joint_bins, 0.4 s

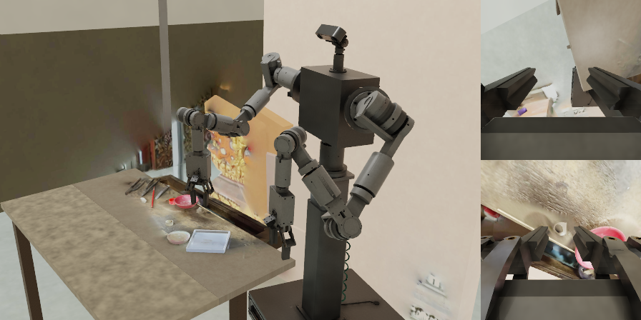R joints 160 -107 -76 -45 -12 110 -27, 498 -71 48, 0 0 -100, 78 -63 0, 40. L joints 50 69 -84 -111 -49 138 -50, 395 466 103, 0 -3 -100, 0 -100 3, 74. Camera 941 1613 861, -32 -88 -34, -94 34 0

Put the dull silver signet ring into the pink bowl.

123 133 113 135 144 119 138 144 128 128 128 128 128 128 128 255
